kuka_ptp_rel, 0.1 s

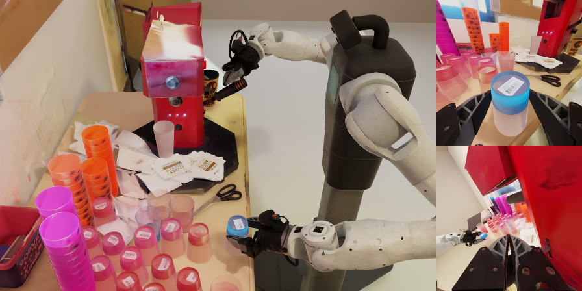R joints -126 -38 131 -116 62 35 55, 347 -247 295, 51 82 -24, 74 -57 -35, 0. L joints 142 -54 -101 -122 -24 -2 -19, 305 202 87, 80 -50 -35, -53 -85 0, 61. Camera 325 980 965, 3 -80 -60, -100 -4 0

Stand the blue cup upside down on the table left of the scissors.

L: PTP_REL {A1 -0.75, A2 0.28, A3 -0.04, A4 1.13, A5 -0.36, A6 -0.33, A7 -0.49}
L: GRIP(50.2)
